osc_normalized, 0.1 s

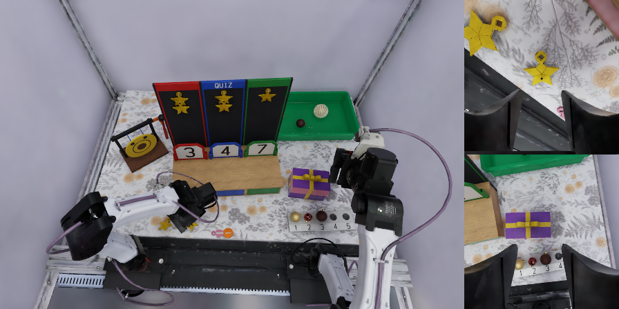R 226 -331 305, 82 -8 -57, -10 -99 0, 58. L 134 134 50, 19 21 -96, 72 -69 -1, 52. Camera -148 -20 999, 51 1 -86, 4 -100 1

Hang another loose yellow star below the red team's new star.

[0.000, 0.000, 0.000, 0.000, 0.000, 0.000, -0.38, -0.007, 0.001, -0.038, 0.001, 0.003, 0.019, -0.20]
